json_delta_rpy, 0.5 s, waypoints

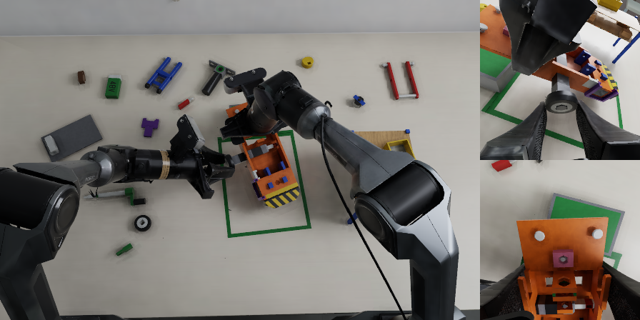R 413 -36 89, 23 14 -96, 38 -92 -4, 80. L 336 27 71, 18 -84 -51, -89 -37 28, 35. Camera 3 3 850, 41 -1 -91, -2 -100 0

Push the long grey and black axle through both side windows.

{"right": {"position": {"x": -0.1, "y": 0.0, "z": 0.0}, "rotation": {"roll": 0.1, "pitch": -0.1, "yaw": 0.0}, "grip": 0.39}, "left": {"position": {"x": 5.6, "y": -12.4, "z": -0.7}, "rotation": {"roll": -0.1, "pitch": 0.6, "yaw": 0.5}, "grip": 0.00}}
